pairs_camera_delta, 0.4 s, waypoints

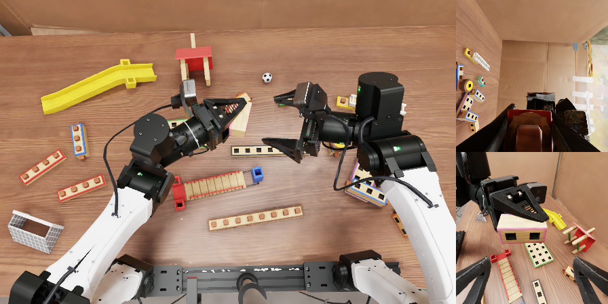R 89 -61 616, -91 -16 39, 29 -91 29, 84. L 23 -87 632, 85 -50 18, -1 -35 -94, 31. Camera 872, -1 -34 -94

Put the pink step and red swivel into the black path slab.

R: position x=-6 y=+7 z=-8 rotation rx=-1.0 ry=-2.7 rz=-1.7 grip=+1 | L: position x=+0 y=+0 z=+0 grip=-31
